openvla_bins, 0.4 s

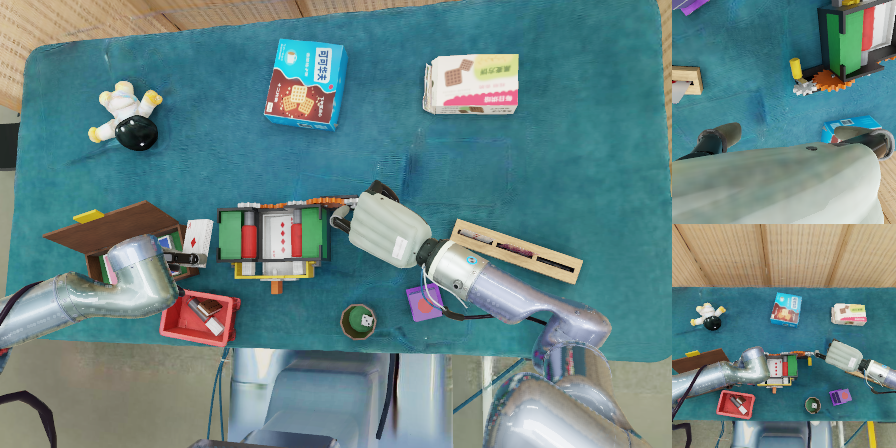R 67 -11 698, 5 -18 98, -97 -22 1, 88, tips -10 82 135, -18 160 138, -25 92 89, -46 87 89, -60 89 72. L -264 61 820, 59 -34 73, -79 -5 62, 56, tips 29 89 122, 48 144 135, 43 85 81, 56 87 66, 71 88 55. Camera 906, -19 -10 -98

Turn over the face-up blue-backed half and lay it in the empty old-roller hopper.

127 129 120 104 92 168 213 128 128 128 128 128 128 128 128 128 128 128 128 128 128 128 156 110 114 147 176 148 101 128 128 128 128 128 128 128 128 128 128 128 128 128 128 128
